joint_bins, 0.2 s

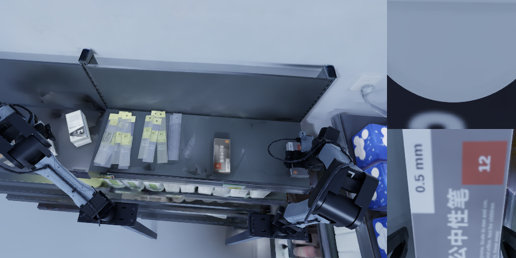R joints -26 87 42 -35 -6 -26, 247 -407 19, 21 3 -98, 1 -100 -2, 92. L joints 54 126 93 -54 1 20, 253 651 12, 4 3 -100, 56 -83 0, 87. Camera -114 1 930, 47 2 -88, 7 -100 1

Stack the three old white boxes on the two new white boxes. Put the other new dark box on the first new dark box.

128 128 128 129 128 128 239 128 127 127 128 128 128 229
